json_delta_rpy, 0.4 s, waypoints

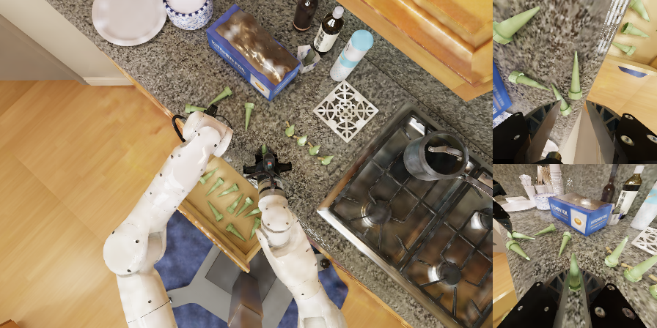R 579 287 68, 67 47 -57, 58 -82 0, 15. L 548 508 69, 18 35 -92, -98 -1 -20, 42. Camera 397 250 952, 13 7 -99, 51 -86 0

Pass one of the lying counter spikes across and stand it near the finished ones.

{"right": {"position": {"x": 0.0, "y": 0.7, "z": -3.8}, "rotation": {"roll": 0.2, "pitch": 0.0, "yaw": 0.1}, "grip": 0.00}, "left": {"position": {"x": 1.8, "y": 4.5, "z": -9.0}, "rotation": {"roll": 0.0, "pitch": -0.2, "yaw": 0.1}}}
